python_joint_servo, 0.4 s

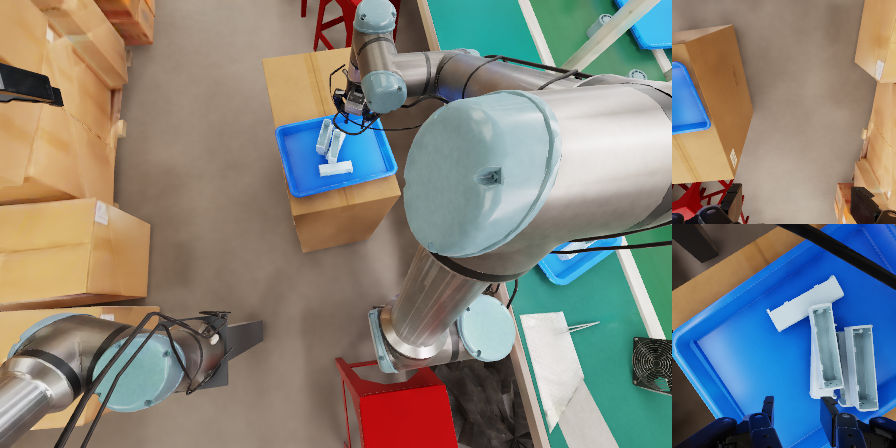R joints 92 -68 106 -127 -90 27, 564 -156 64, 0 0 -100, 42 91 0, 42. L joints 71 -127 112 -104 -82 -15, 375 359 424, 48 -1 -87, 3 100 1, 88. Camera 68 -3 764, 27 -9 -96, -11 -99 6
right.servo_j([1.598, -1.195, 1.843, -2.221, -1.574, 0.465])
right.gripper.move(0.042)
left.servo_j([1.247, -2.210, 1.957, -1.808, -1.430, -0.254])
left.gripper.move(0.088)

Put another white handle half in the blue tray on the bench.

right.servo_j([1.718, -1.030, 1.638, -2.178, -1.574, 0.487])
